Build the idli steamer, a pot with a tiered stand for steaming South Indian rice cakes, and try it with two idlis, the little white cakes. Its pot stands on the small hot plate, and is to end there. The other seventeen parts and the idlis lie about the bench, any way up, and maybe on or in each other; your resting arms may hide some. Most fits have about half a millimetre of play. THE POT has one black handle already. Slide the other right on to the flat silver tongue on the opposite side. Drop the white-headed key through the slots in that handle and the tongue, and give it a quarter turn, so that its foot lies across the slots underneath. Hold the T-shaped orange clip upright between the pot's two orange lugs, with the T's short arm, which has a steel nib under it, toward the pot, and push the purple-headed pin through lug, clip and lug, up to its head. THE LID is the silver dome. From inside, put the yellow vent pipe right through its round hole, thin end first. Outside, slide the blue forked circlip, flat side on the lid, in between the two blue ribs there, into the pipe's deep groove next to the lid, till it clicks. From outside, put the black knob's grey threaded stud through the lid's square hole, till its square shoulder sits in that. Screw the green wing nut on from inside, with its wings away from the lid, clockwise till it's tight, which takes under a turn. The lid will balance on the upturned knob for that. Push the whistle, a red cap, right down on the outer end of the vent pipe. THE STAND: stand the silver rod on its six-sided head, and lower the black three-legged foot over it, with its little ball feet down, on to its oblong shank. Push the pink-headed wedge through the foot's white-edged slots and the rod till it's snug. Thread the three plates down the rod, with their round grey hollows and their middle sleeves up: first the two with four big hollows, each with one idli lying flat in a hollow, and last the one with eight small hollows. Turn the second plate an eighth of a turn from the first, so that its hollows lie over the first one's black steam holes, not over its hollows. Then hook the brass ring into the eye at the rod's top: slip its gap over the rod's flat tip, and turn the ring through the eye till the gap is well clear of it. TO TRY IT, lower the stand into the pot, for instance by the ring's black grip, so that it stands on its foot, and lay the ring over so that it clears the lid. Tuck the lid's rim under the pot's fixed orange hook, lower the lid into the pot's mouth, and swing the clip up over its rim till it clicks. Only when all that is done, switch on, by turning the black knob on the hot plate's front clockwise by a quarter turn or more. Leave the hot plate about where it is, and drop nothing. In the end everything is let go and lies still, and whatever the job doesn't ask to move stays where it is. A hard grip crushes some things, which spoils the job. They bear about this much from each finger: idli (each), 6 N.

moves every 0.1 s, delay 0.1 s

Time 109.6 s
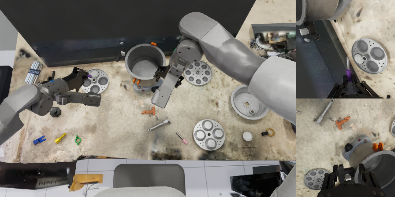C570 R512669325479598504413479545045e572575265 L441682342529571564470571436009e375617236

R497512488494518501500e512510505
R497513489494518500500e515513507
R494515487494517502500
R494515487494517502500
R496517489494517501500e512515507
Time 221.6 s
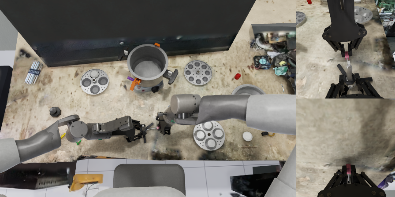C570 R510710296476597494515497401009e590603275 L497707294586550512514500401024e381630251

hold
R498500500
R498500500
R497500500
R497500500
R498500500
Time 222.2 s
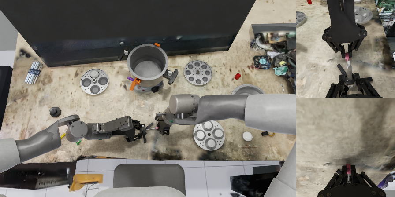C570 R509710295476597494515497401009e589604276 L497707294586550512514500401024e381630251

R499500501
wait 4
R499499500
R498499500
R497499500
R497500500
R496500500
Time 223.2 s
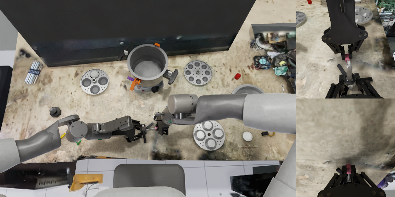C570 R508710295476597494515497401009e588604276 L496707294586550512514500401024e381630251

R495500499
R496499500
R497499500
R498499500
R498499500
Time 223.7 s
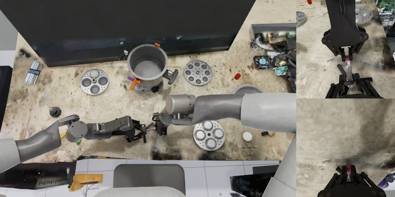C570 R507710295476597494515497401009e587604277 L497707294586550512514500401024e381630251

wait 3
R498499500
R497499499
R494499499
R491500499
R490500498
R491500499
R494499499
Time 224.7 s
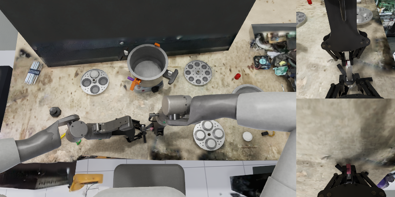C570 R503710295476597494515497401009e585604278 L497707294586550512514500401024e381630251

R494499499
R494499499
R494499499
R495499499
R495499499
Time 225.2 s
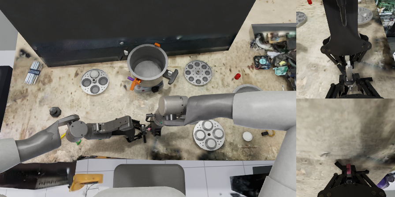C570 R502710294476597494514497401009e583605279 L496707294586550512515500401024e381630251

R495499499
R496499499
R496499499
R496499499
R497499499
R497499499
R497499499
R497499499
R497499499
R497499499
R497499499
R497499499
R497499499
R497499499
R497499499
R496499499
R496499499
R495499499
R495499499
R495499499
R496499499
